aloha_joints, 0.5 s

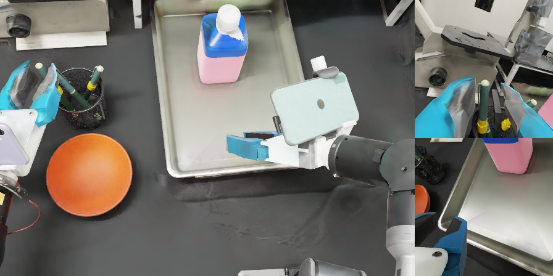R joints -19 54 -42 43 68 95, 247 -167 152, 52 44 -74, 25 -90 -36, 26. L joints -11 73 -16 -2 -46 117, 414 143 159, 94 -31 -14, -25 -91 32, 10. Camera 4 3 866, 34 -15 -93, -18 -98 9
[-0.186, 1.279, -0.280, -0.032, -0.803, 2.051, 0.09, -0.333, 0.935, -0.741, 0.755, 1.195, 1.658, 0.22]

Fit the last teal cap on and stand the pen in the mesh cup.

[-0.195, 1.395, -0.225, -0.027, -0.973, 2.043, 0.00, -0.333, 0.935, -0.741, 0.755, 1.195, 1.658, 0.22]
